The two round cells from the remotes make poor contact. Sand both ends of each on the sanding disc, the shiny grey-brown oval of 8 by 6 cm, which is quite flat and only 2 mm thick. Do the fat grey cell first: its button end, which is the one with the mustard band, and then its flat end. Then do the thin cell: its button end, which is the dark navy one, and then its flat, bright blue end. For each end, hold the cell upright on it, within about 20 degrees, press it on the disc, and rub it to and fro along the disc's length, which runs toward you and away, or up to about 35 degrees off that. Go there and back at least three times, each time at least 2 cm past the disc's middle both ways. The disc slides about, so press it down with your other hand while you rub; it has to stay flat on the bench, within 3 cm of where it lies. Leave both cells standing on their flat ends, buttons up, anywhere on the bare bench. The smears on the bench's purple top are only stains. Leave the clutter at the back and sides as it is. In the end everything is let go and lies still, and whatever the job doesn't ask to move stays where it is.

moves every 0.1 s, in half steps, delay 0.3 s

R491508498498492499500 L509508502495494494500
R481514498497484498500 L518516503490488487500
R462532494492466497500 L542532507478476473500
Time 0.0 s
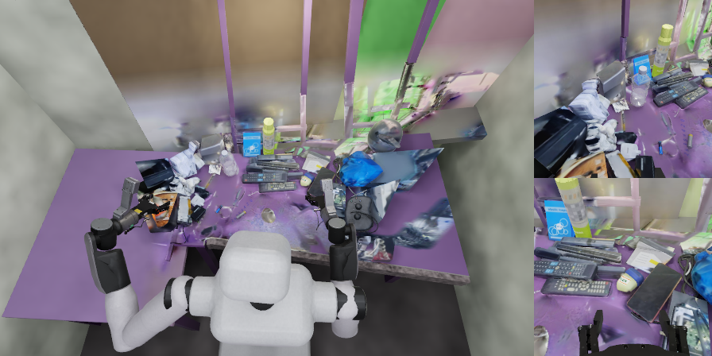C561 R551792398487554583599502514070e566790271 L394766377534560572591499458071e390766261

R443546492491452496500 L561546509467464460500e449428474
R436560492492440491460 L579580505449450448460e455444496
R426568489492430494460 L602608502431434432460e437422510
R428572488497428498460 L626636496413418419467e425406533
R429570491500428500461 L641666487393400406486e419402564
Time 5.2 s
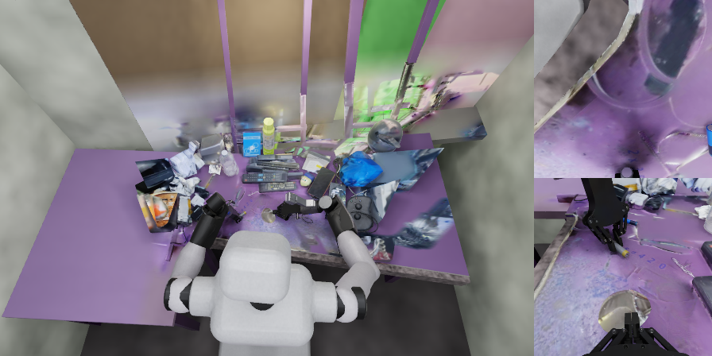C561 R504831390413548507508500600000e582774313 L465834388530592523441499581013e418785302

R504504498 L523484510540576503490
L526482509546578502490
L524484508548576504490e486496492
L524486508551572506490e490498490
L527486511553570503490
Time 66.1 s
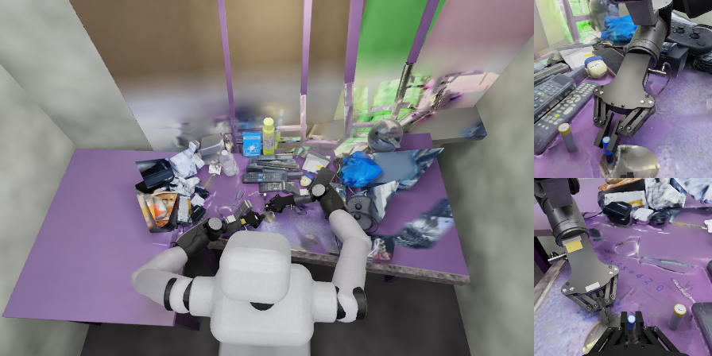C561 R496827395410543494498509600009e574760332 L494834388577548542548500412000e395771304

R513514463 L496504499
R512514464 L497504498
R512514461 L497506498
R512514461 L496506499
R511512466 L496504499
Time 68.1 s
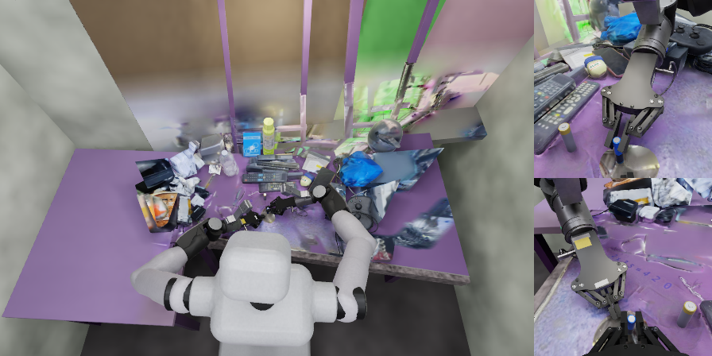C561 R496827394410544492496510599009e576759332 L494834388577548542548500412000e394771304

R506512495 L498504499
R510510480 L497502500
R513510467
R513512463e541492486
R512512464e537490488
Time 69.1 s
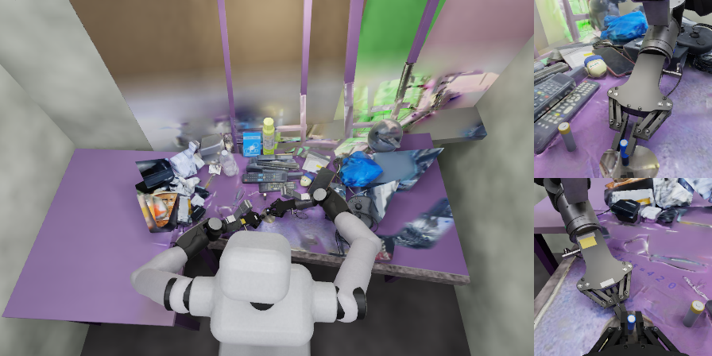C561 R497827390410543494497509600009e581757330 L494834388577549542548499412000e394771304

R512518471
R509520474
R509518472
R511482473 L499474502
R509448482 L499448502
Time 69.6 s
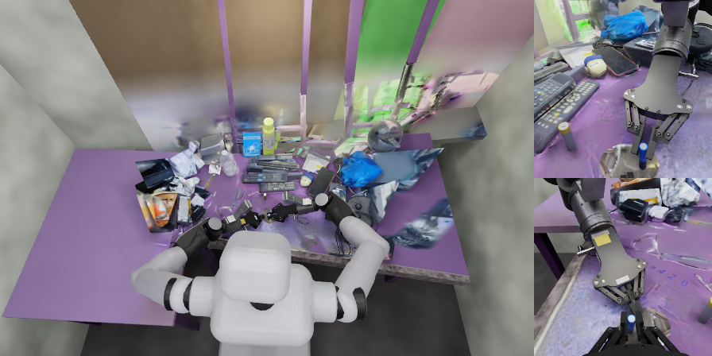C561 R498827385410543494497508600009e587756327 L494834388577549541548499412000e394770304

R507454498 L501454506
R504482505 L505476506
R502506501 L504494505
R502508501 L505494506
R500500500 L500500500500500500500
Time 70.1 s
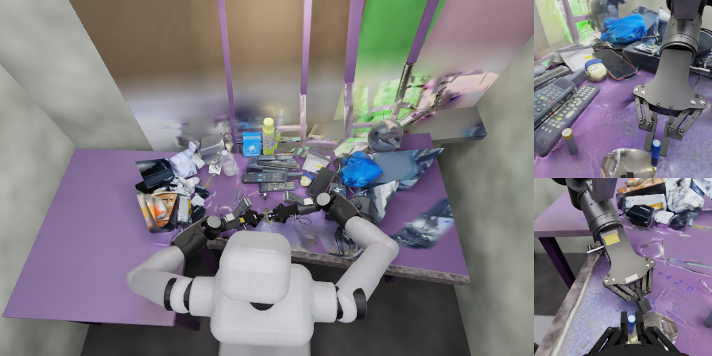C561 R499821381411544493497510599009e593753325 L493830387576550541548499412000e392768303

R500500500 L500500500
hold
L503494502
L505492504
L505492504
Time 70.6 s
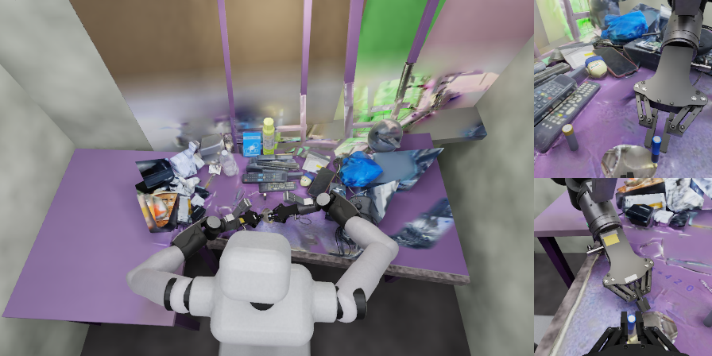C561 R499821381411544493497510599009e593753325 L492831387576551541548499412000e392768303

L503494502
L503494502
L503496502
L502496501
hold
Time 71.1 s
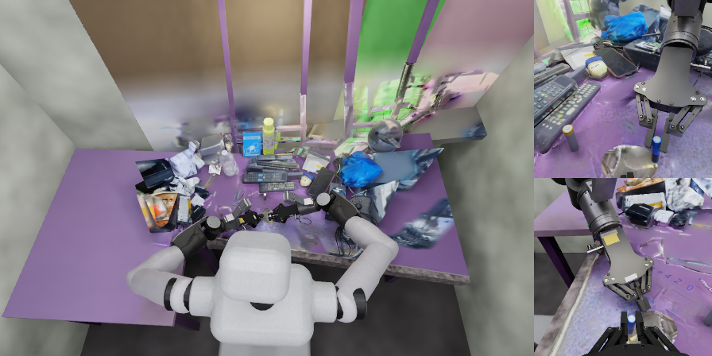C561 R499821381411544492497510599009e593753325 L492831388576551541548499412000e392768303

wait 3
R502498501494508501491
R504496505490516500491
R511496508480534503491
R516492512470548507491
R521494509460558513491
R522490511455566516491
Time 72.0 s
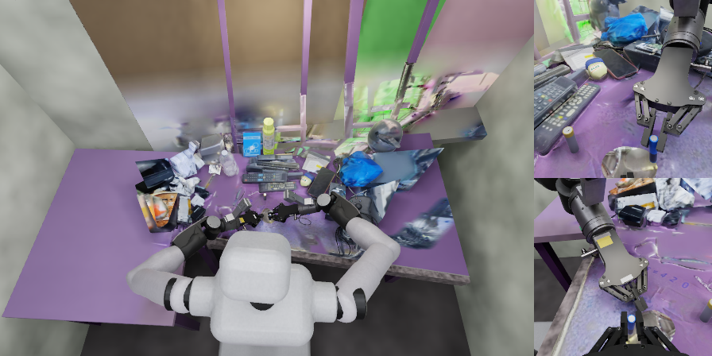C561 R499820383410543499506515599009e595753323 L493830388576550541548499412000e392769303

R520492507455566523491 L499494502496492495500
R515490507458564528491e522526431 L495486504491486488500
R511494506459560534491e511534436 L486476502481470473500
R505494506458560541491 L478466506472456461500
R501494508462558547491 L482462504464450448526
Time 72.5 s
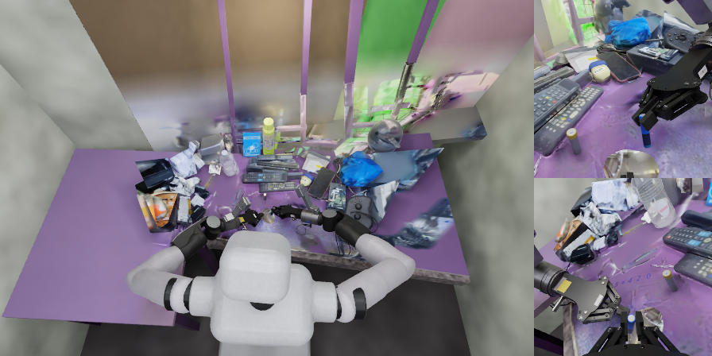C561 R504816390414535537551553568009e604755309 L493828388576548543551496414000e392769302

R495492506465556549491 L486456505463448437526
R490494507469554554491 L496462502463450429519
R486490509472550559491 L502468504463454427500e558550421
R485494506478542556491 L510476503465460423500e577556425
R485492506483538552491e437566454 L518478503467462417500
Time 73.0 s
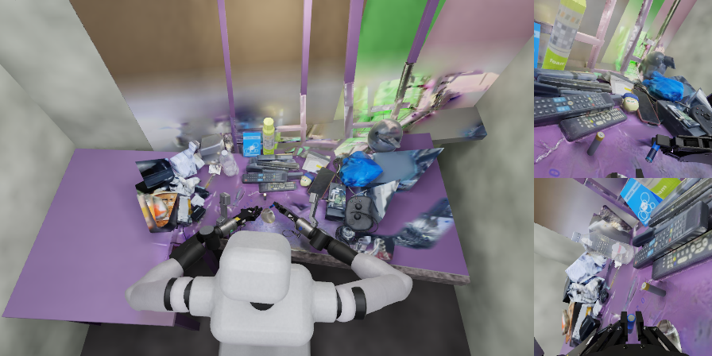C561 R506812395434521572544589515009e602765297 L488817392572528564566446448024e394773289

R489500504489526537491e446550462 L520492503473470424500
R494504501493516525491 L523496503479478431500
R502504501497508510491 L516502502485486453500
R500504497 L513504500491492473500
R501504498 L506504499494496488500
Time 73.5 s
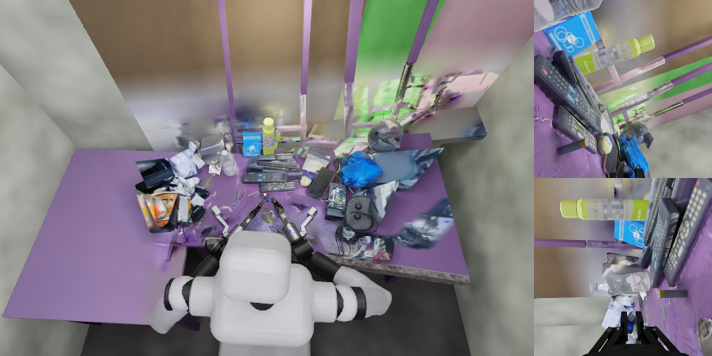C561 R503810398454508588503600492009e590778288 L492809394559500581520403486026e411784275

L505508496e514504491
L502506497e510502493
L502506497
L502506497
L502506497
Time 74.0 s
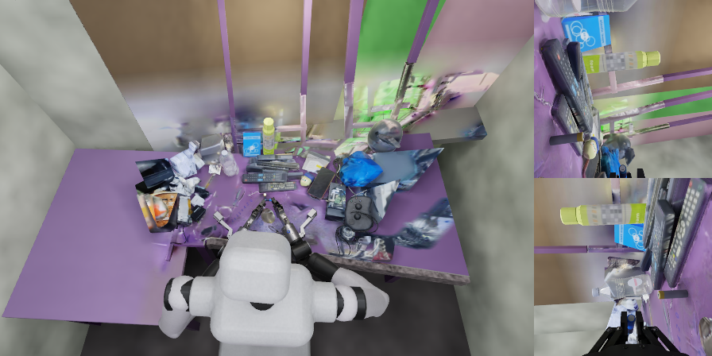C561 R503810398456507589500600492009e589780287 L494808394553494584503400491026e419787272

L502504497
L501504498
hold
hold
hold
hold
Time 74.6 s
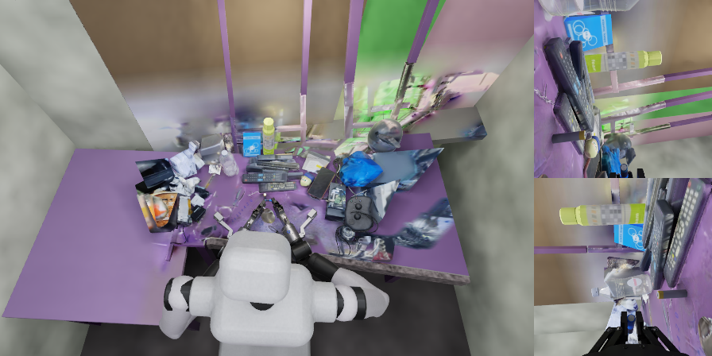C561 R503810398456508589500600491009e589780287 L494809394553495584503400492026e419787272

L505500504500504497500
L508500509501506496500
L515496524502506497500
L523496530501506496500
L521494526501502496492
L514494518501500498492
L506494509501500498477
L501496506502500501481
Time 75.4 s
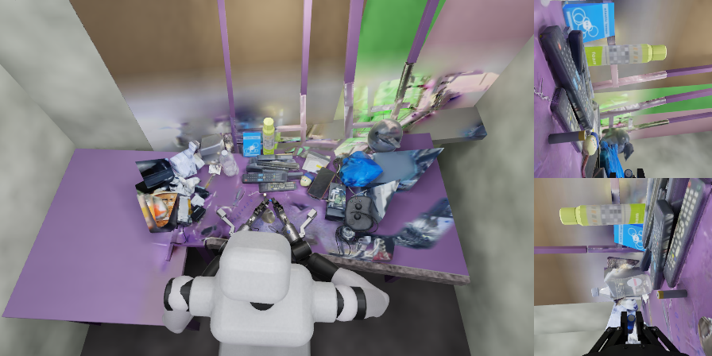C561 R503810398456508589500600491009e588780287 L498810398557494582500400493024e421788276

L500498503500500500491
L500498503500500500491
L500498503500500500491
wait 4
R498500499500500500519
R498500499500500500519
R498500499500500500515
hold
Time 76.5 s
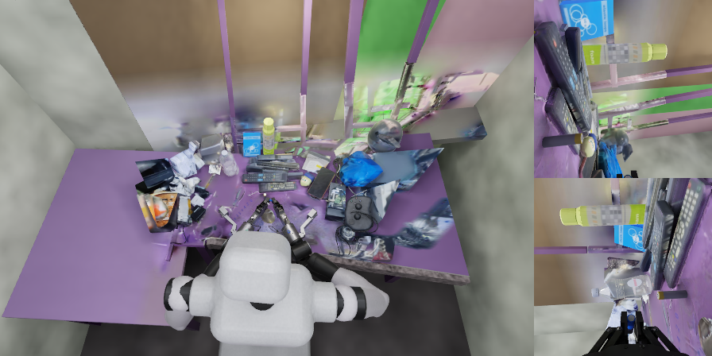C561 R504810398456508589500600492011e588780287 L499809399557493582499400493010e422789278

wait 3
R504500501
R508500499
R521500499
R533500500
R536502499502496491500 L500504497503502510491
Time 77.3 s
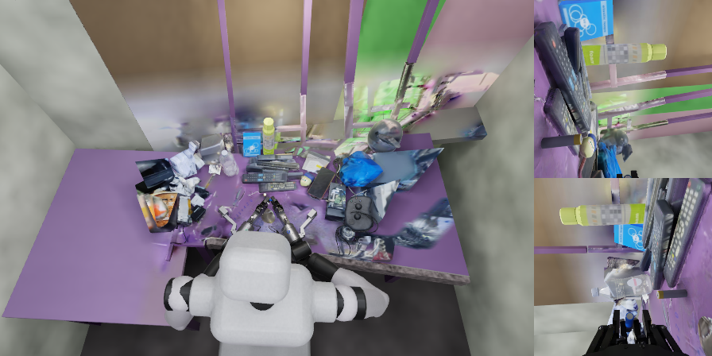C561 R504810398456508589500600492027e589779287 L499809399557493582499400492009e422789278

R530506497502490484500 L500508497507506520491
R520512497508480466500 L500514497516514542491
R511518496512470451500 L497516498522520560491
R510524497519462442472 L494520498530530573491
R511526498526454437472e533458533 L498524496535538579491
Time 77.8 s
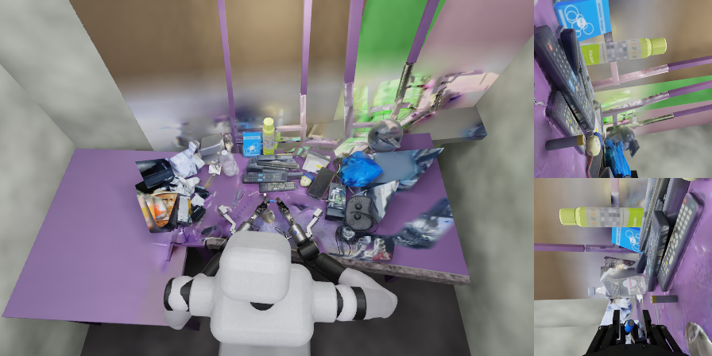C561 R509812397451510587509599493027e595775287 L499811399561498579511401488009e419788280

R511528498527452438485e523464533 L494524498541542579491e445466559
R512526501531450443500 L495524496544548574491e455466559
R504526501534446448500 L494524498545554567491
R502526504538446451500 L492528501546556565491
R495526504540444455500 L490524503542554554491
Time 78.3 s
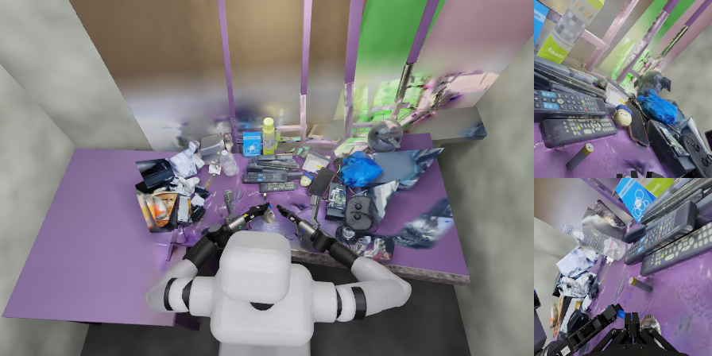C561 R509819393429527565555579527000e602766295 L498818397576523560559438449009e404780292

R488524503540440460500 L493520500536550545491
R484524505543438467500 L494514505525534529491
R482522507545438471500 L496506505515522517491
R482520507540444477500e452506556 L498504503507510508491
R482516507535448484500e448508551
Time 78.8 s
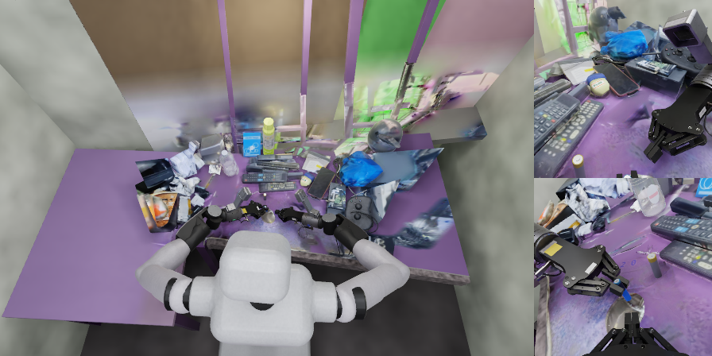C561 R506827390415541533548535580000e600761308 L497825395582546534542493409009e398771308

R487510508523466493500
R493506510514480495500
R498504506507492498500
R500498507
R502498504
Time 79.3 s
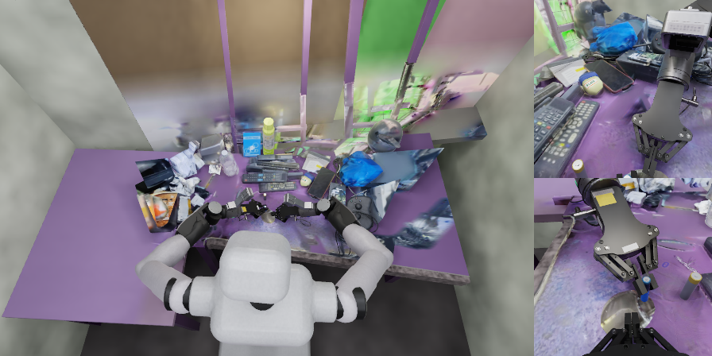C561 R502832389413548507510502600000e590761320 L497826396582549531536500407010e398770311

R502498504
R502498504
R503498502
hold
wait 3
R500502500 L498502499
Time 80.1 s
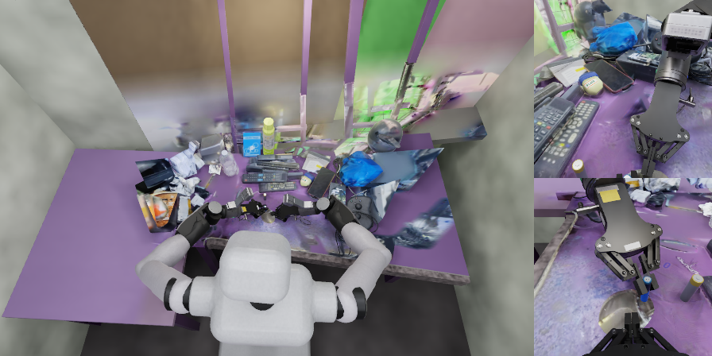C561 R502833390413549507508500600000e589761322 L497826396582549531536499407010e398770312

R499506502 L498506499
R500512500 L498512499
R498516499 L501516498501500498491
R498518496 L502516497
R498518493 L502516494
R498516493 L502512497
R498516493 L504512495
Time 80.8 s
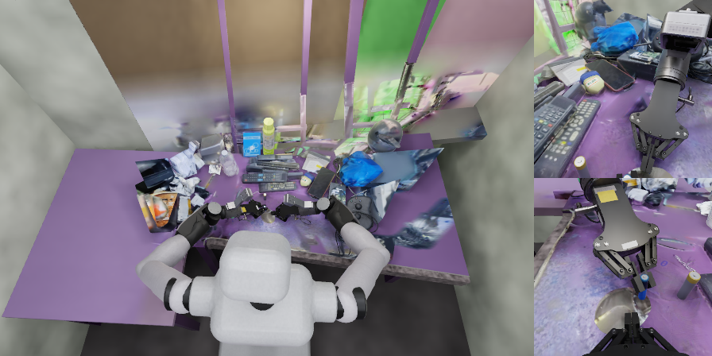C561 R502834391413548508508499600000e588762322 L496827396582548532536500407010e398770312

R500514493 L503512490
R500512493 L505512484
R500510493 L506512472
R502510491 L508512463
R502508491 L507516465
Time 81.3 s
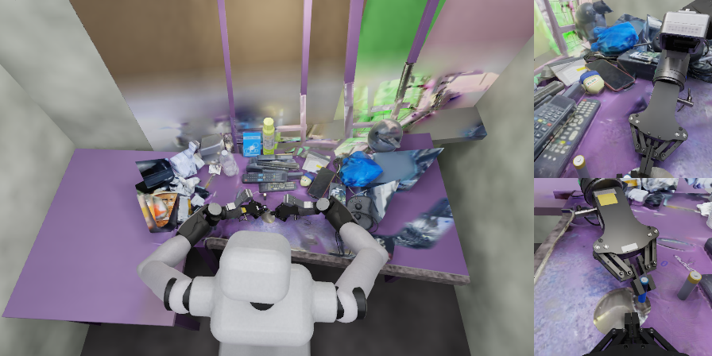C561 R502835391412548508508499600000e587763322 L497828396582547532536501407010e398770311

R502508491 L507514465
R500510493 L507514460
R500512493 L506514462
R500512493 L506514462
R500510493 L507514460
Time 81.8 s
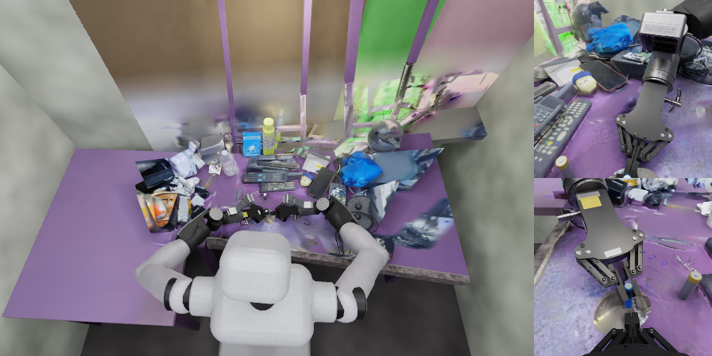C561 R502834391413548508508499600000e587762322 L499828391582546533536501407009e397771308

R500510493 L506514462
R500508493 L505514466
R500508493 L504512468
R502508494 L501508483
R502508494 L498506496e505506494
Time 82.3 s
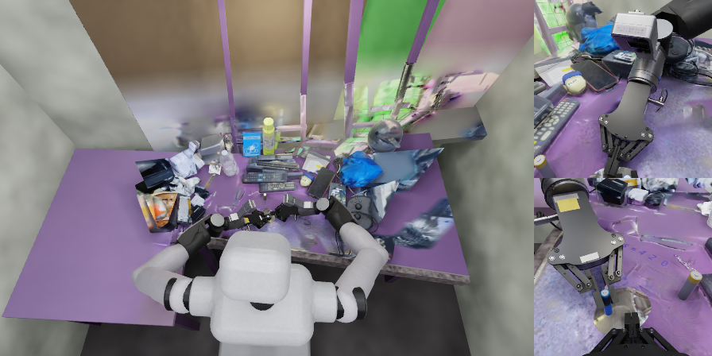C561 R502835391413548508508499600000e587762322 L500828384582546532536501407009e395771305

R502506494 L494506511e508508499
R502506494 L490506523
R502506494 L488508529
R501506496 L486508532
R501504496 L486508532
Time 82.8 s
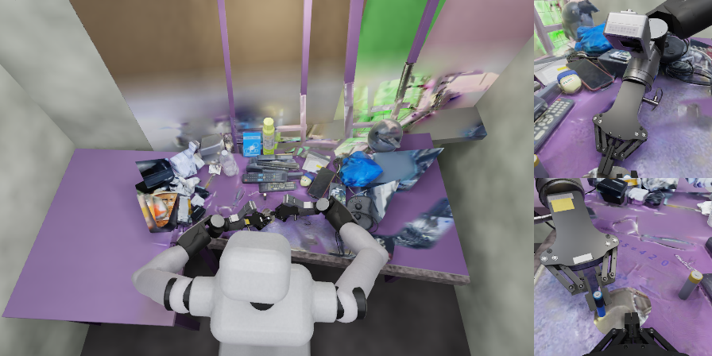C561 R502835391413548508508499600000e587763322 L501828383583547531535500406010e395771304

R501504496 L487510530
R501504496 L487510530
R501504496 L486514532
R501502496 L486512532
R501502496 L485512526
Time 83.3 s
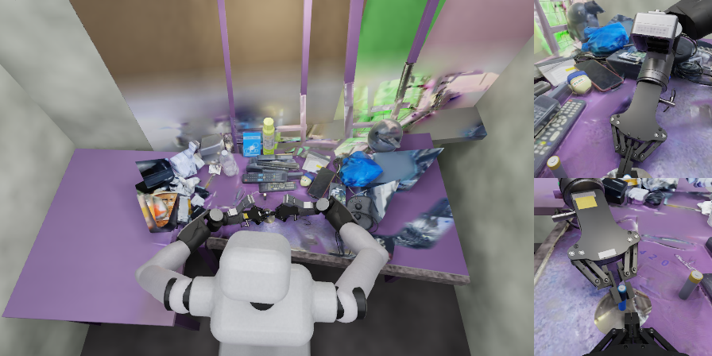C561 R502835391413548507508499600000e587762322 L499828390583547531535500406009e398772308

R501504496 L486510522
R501504496 L491514508
R501504496 L495516496
R502504497 L499516482
R501504498 L502514471
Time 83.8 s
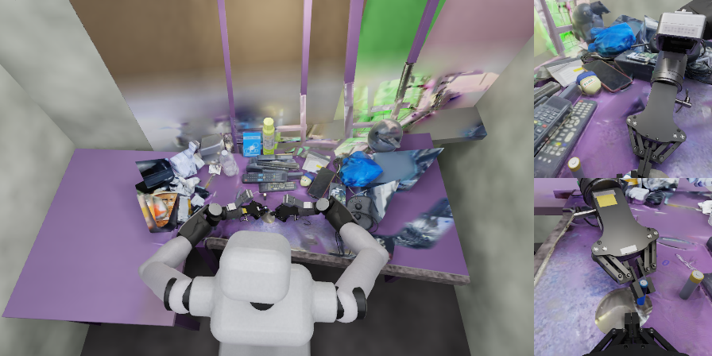C561 R502835391413548507508500600000e587762322 L498828396583546531535500406009e399772310

R500504497 L503514462
R501504498 L506514459
R501502498 L507514460
R501500498 L507516460e498510476
L507516460e499510474
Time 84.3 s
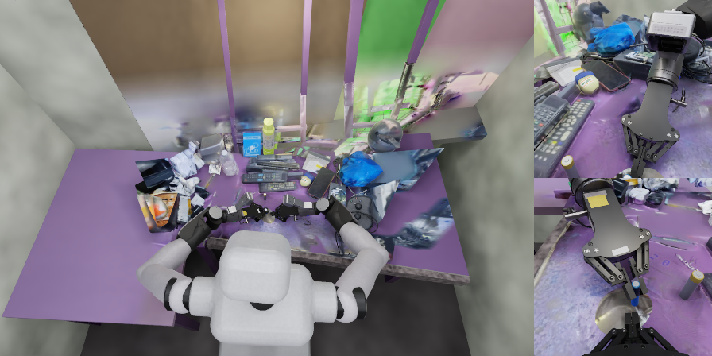C561 R502835390413548507508500600000e587762322 L498828392582546533536501407010e398772308

R501500498 L509516459
L509514459
L505514464
L505518466
L499516482
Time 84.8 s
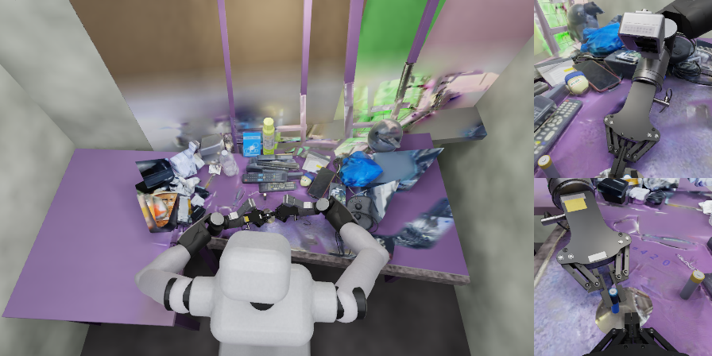C561 R502835390413548507508500600000e587762322 L500828386582546533536501407009e397773304

L496512492
L494512505
L489512517
L488512526
L484510531
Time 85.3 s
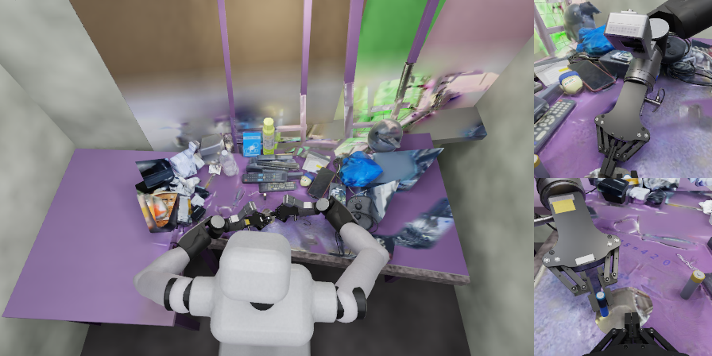C561 R502835390413548507508500600000e587762322 L501828383583546532536500407009e396773302

R500498500 L483510532
L483510532
L484510531
L484510531
L484508531
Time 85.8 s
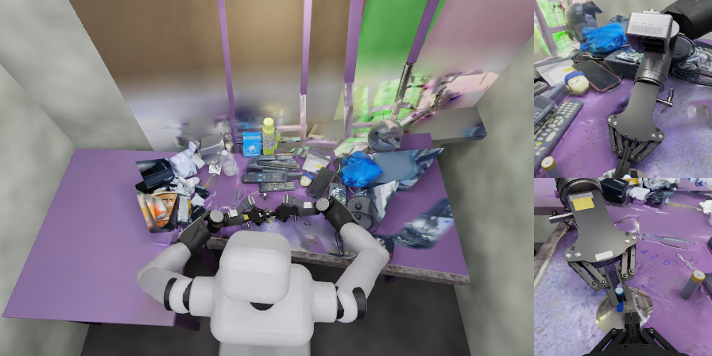C561 R502835390413549507508500600000e587762322 L500828389583546531535500406009e398773306

L487506527
R500500500 L487506523
L494510508
L499512494
L502512481
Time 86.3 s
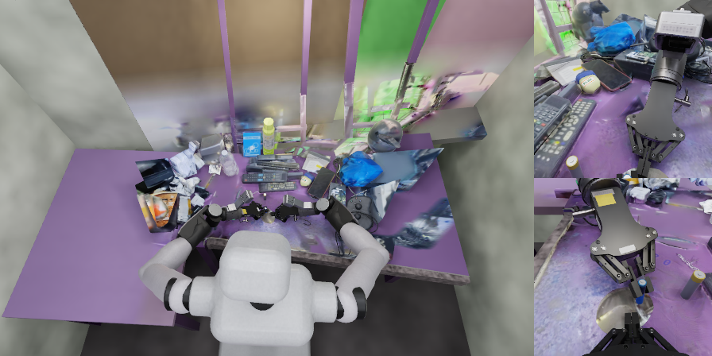C561 R502835390413549507508500600000e587762322 L497828395583547531535500406009e400773309

R500502500 L506512469e498510476
L508512463e499510474
L508512463
R500504500 L508512463
R500504500 L506514462
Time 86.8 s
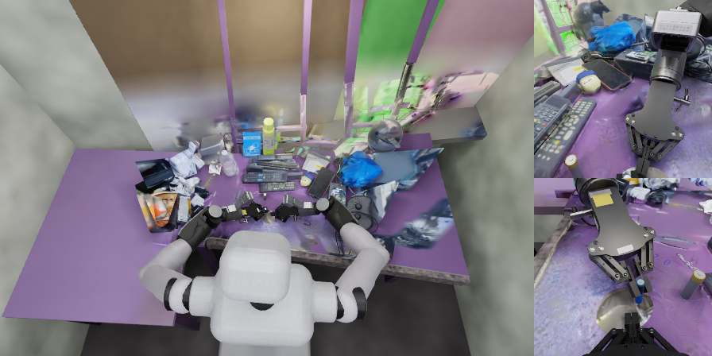C561 R502835390413549507508500600000e587762322 L498828393582547532536501407010e399773307

L507514460
L507512460
R500502500 L506512462
L505516466
R500500500 L505516471
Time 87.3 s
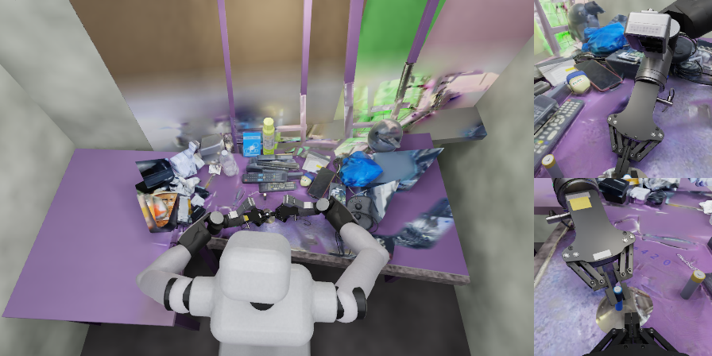C561 R502835390413548507508500600000e587762322 L500828387582546533536501407009e398774303

L502512481
L498510493
L492510507
L491512518
L488512526
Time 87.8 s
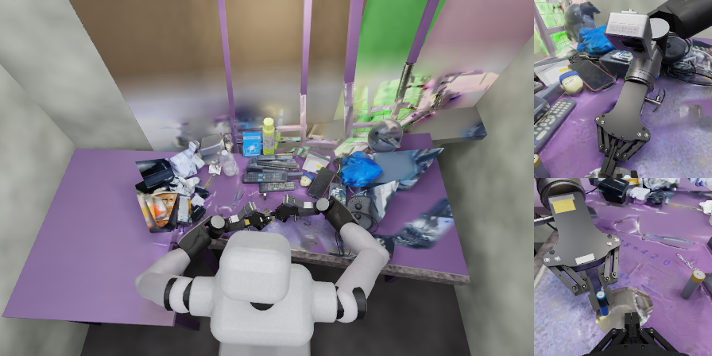C561 R502835390413548507508500600000e587762322 L501828383583546532536501407009e397774301

R500498500 L485510529
R500500500 L483510532
L483510532
L484510531
R500498500 L486514532
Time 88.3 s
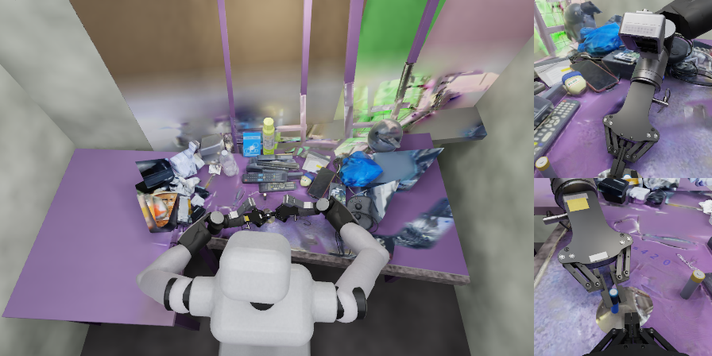C561 R502835390413549507508500600000e587762322 L500828387583546531535500406009e399774304

L486510532e517508511
L485508526e512506507
L486508522
R500500500 L492512507
L496514495
